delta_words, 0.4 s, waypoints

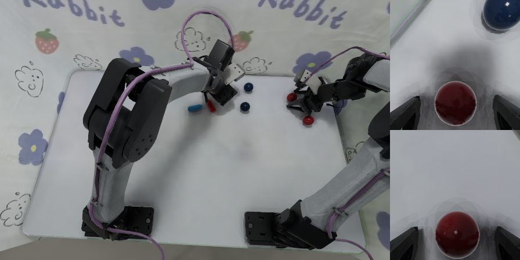R 353 586 326, -49 82 29, 53 2 85, 67. L 95 583 358, 39 87 30, 61 0 -80, 66. Camera 606, -2 94 33, 100 2 0

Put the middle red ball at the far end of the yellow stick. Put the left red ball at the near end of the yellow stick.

R right 1 up 4 away 1 tipaway 0 close 46 L up 4 away 1 tipaway 0 close 44
